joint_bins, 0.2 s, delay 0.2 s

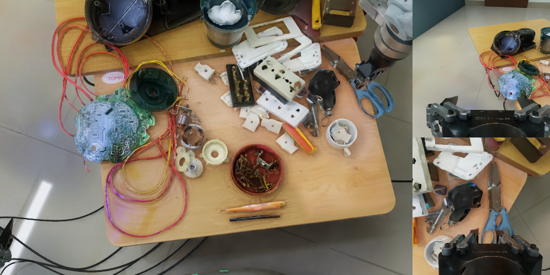R joints 44 61 -138 70 116 -30 -17, 502 -373 68, -1 1 -100, 47 -88 -1, 26. L joints 108 -78 -74 -135 -15 34 41, 300 347 249, 79 -18 -59, -25 -97 -4, 104. Camera 132 8 1073, 28 -4 -96, -14 -99 0

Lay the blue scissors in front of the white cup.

123 134 122 119 139 128 125 64 128 128 128 128 128 128 128 255
